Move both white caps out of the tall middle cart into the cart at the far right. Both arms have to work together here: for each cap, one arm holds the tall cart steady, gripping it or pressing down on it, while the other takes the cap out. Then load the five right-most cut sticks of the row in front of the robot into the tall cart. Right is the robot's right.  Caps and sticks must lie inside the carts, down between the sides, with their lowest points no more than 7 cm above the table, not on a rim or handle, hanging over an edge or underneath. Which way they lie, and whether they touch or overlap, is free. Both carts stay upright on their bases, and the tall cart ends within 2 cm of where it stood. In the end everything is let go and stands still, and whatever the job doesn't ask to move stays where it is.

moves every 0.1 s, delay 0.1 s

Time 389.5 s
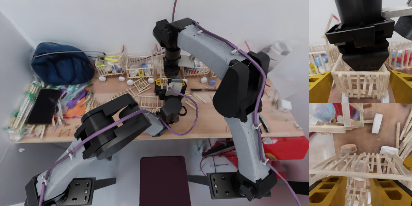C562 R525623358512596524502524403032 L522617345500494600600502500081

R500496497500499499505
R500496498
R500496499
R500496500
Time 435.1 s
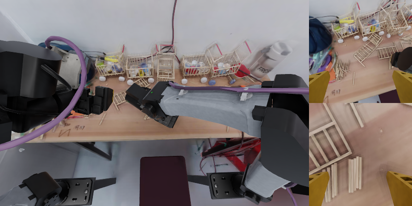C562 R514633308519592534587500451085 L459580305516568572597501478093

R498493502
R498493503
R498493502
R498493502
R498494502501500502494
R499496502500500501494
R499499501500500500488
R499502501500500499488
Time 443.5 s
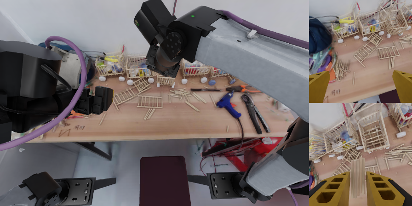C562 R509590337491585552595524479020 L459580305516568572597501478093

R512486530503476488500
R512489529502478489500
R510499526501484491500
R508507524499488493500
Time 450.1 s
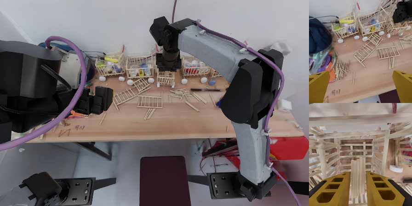C562 R519618357504594534600497497020 L459580305516568572597501478093

R499499505
R499500503
hold
hold
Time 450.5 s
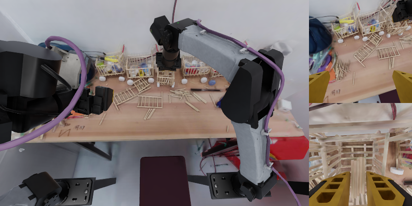C562 R519618358503594535600498497020 L459580305516568572597501478093

hold
hold
R500496500500500500514
R500493500501500501506
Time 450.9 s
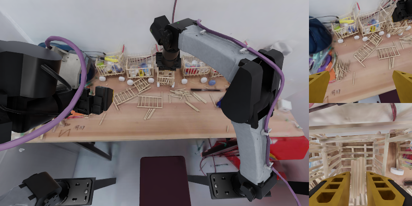C562 R519618359503594535600498497022 L459580305516568572597501478093

R500492500
R500493500
R500481499503500502500
R500469499505500503500
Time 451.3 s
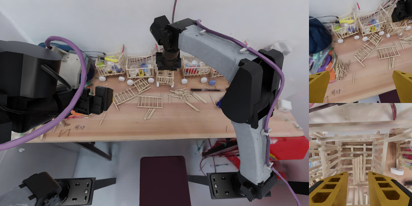C562 R519618359503594535600498497026 L459580305516568572597501478093

R501455497508499505500
R502441495510499506500
R504427491512500508500
R506421489513500509500
R508437486510500506505
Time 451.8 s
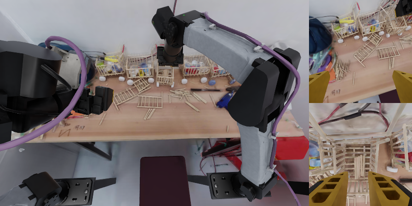C562 R519605358498590543600504497026 L459580305516568572597501478093

R509456484506500504505
R515469477503500502516
R520473471501500500514
R526469465501501500524
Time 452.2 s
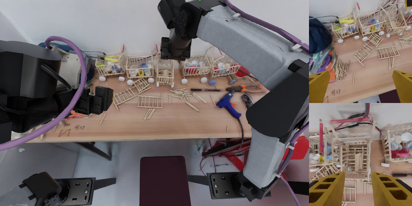C562 R523598353497590544600505497043 L459580305516568572597501478093

R529464463502501500518
R529468465502501499509
R531475463500501498517
R532483462498502496516
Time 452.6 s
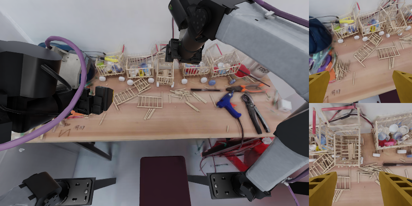C562 R529591345497589546600506497068 L459580305516568572597501478093

R533488462497502495509
R526488470498501496500
R524488474499501496512
R522489475499501496512
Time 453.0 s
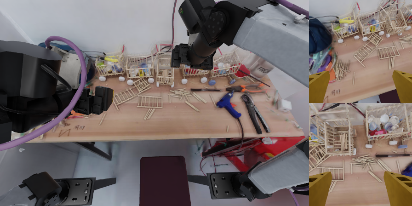C562 R535590337499590543600503496082 L459580305516568572597501478093

R522490474499501496507
R522489476499502496500
R521489479500502497500
R519489481500502497500
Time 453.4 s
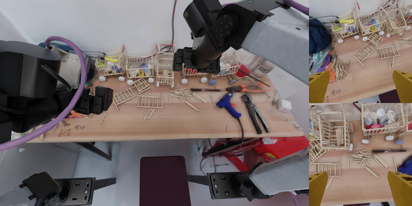C562 R538590333500591542600502496088 L459580305516568572597501478093

R518491481500502497500
R517490481500501497500
R518490481500501496500
R517490483500501496500
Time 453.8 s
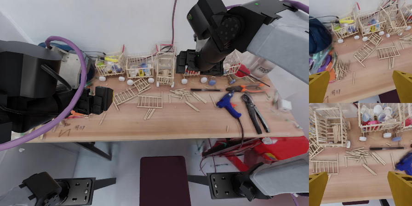C562 R539591331501591541600501496088 L459580305516568572597501478093

R515490485500501497500
R515491486500502497500
R514491487501502497500
R513490487501501497500
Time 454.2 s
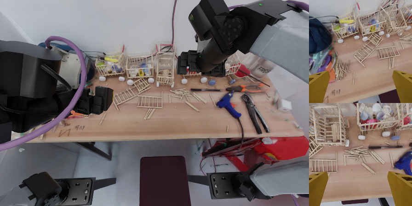C562 R540591330501592540600501496088 L459580305516568572597501478093

R513490488501501497500
R512489489501501497500
R512489489501501497500
R512489489501502497500
R512489489501501497500
R512489489501502497500
R512489489501502497500
R512489489501501497500
R512489489501501497500
R512489489501502497500
R512489489501502497500
R512489489501502497500
R512489490501501497500
R512489490501502498500
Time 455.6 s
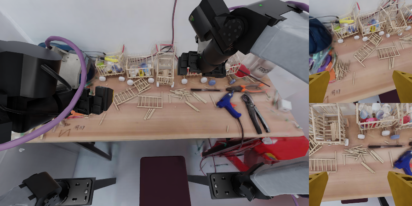C562 R541591329502592540600500496088 L459580305516568572597501478093

R510490491
R509492492
R509493493
R509493493
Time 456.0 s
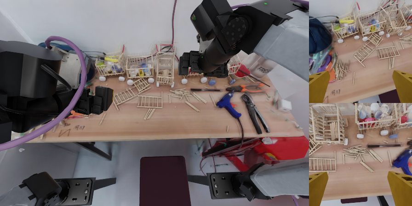C562 R541590329502592540600500495088 L459580305516568572597501478093

R509493493
R508493493
R508493493
R507494494
R506496495
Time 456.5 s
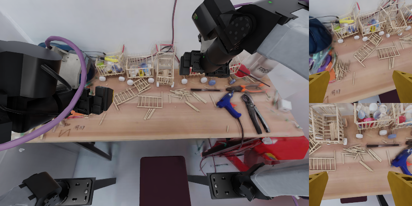C562 R542589328502591540600500495088 L459580305516568572597501478093

done
